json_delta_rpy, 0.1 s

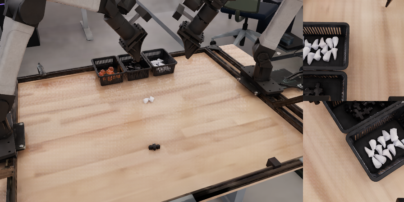R 152 -223 119, 29 45 -84, 84 -54 0, 37. L 198 -21 117, 0 -63 -78, -100 0 1, 17. Camera -727 264 595, 77 -29 -57, -35 -94 0

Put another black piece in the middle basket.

{"right": {"grip": 0.51}, "left": {"position": {"x": 18.7, "y": -5.3, "z": -13.5}, "rotation": {"roll": -1.9, "pitch": 0.1, "yaw": -2.0}, "grip": 0.00}}
